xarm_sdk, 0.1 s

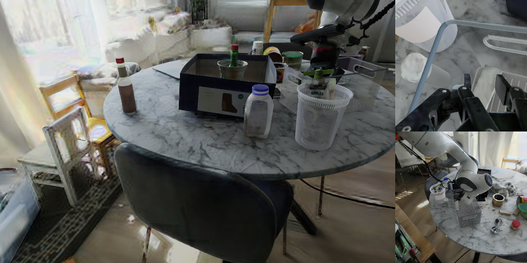R 475 -170 53, -9 66 -74, 89 -27 -36, 37. Camera 284 565 358, 57 -65 -51, -76 -64 -3
arm.set_servo_cartesian([474.7, -169.6, 53.1, -154.4, -34.6, 57.7])
arm.set_gripper_position(361)

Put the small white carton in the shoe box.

arm.set_servo_cartesian([482.0, -167.8, 41.2, -155.9, -35.3, 58.6])
arm.set_gripper_position(360)
